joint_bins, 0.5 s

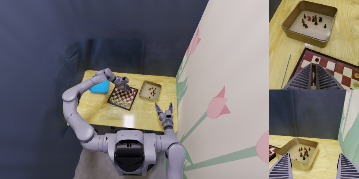R joints -144 4 8 -167 4 -23 7, 354 -258 172, 93 0 -36, 1 -100 1, 119. L joints -12 46 96 -90 -41 29 -52, 539 29 70, 0 -53 -85, -100 0 0, 6. Camera -95 -33 1272, 47 1 -88, 0 -100 -1

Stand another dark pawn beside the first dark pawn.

128 128 128 128 128 128 128 253 133 126 129 133 130 123 131 2
